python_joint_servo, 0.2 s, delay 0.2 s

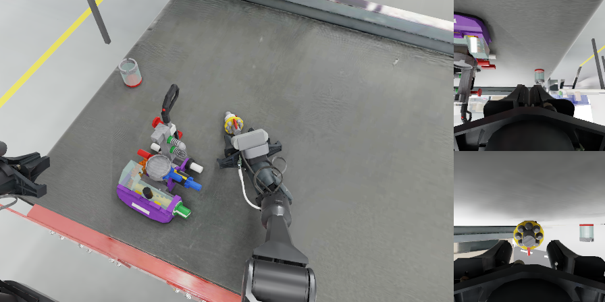R joints 13 132 -81 -50 -36 35, 565 -72 43, 74 60 -30, -63 78 1, 45. L joints 5 52 -35 -7 23 7, 286 274 175, 82 -4 -58, 4 100 -1, 0. Camera 131 -195 760, 46 17 -87, 35 -94 0
right.servo_j([0.219, 2.299, -1.420, -0.869, -0.626, 0.606])
right.gripper.move(0.045)
left.servo_j([0.086, 0.901, -0.602, -0.115, 0.400, 0.118])
left.gripper.move(0.000)

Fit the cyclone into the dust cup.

right.servo_j([0.222, 2.301, -1.423, -0.874, -0.615, 0.629])
